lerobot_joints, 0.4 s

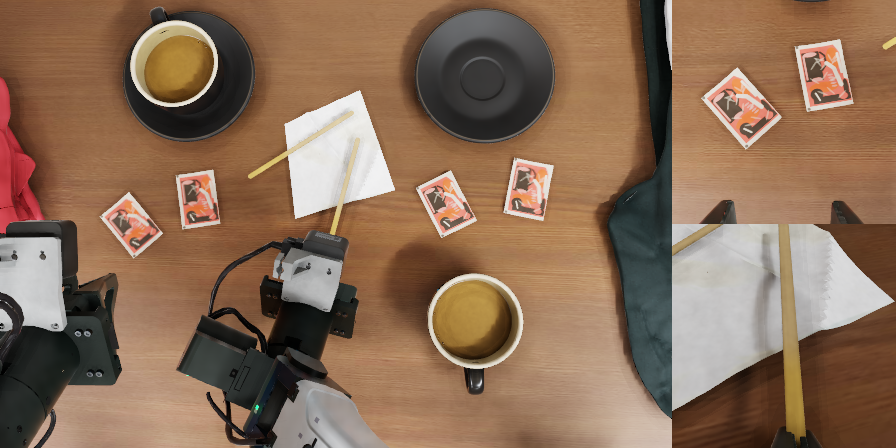R joints 65 132 77 -20 56 70, 306 85 18, 82 -22 -54, -24 -97 3, 4. L joints 9 58 48 -48 4 8, 259 281 189, 55 1 -84, 2 -100 0, 33. Camera 265 32 718, 10 7 -99, 1 -100 -6
{"right_j1.pos": 64.8, "right_j2.pos": 132.0, "right_j3.pos": 76.9, "right_j4.pos": -19.8, "right_j5.pos": 56.2, "right_j6.pos": 69.8, "right_grip.pos": 4, "left_j1.pos": 9.3, "left_j2.pos": 57.8, "left_j3.pos": 48.4, "left_j4.pos": -47.9, "left_j5.pos": 4.0, "left_j6.pos": 7.7, "left_grip.pos": 36}

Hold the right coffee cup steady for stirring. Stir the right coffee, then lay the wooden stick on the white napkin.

{"right_j1.pos": 65.5, "right_j2.pos": 133.8, "right_j3.pos": 78.6, "right_j4.pos": -19.7, "right_j5.pos": 58.8, "right_j6.pos": 70.9, "right_grip.pos": 0, "left_j1.pos": 9.3, "left_j2.pos": 57.8, "left_j3.pos": 48.4, "left_j4.pos": -47.9, "left_j5.pos": 4.0, "left_j6.pos": 7.7, "left_grip.pos": 37}
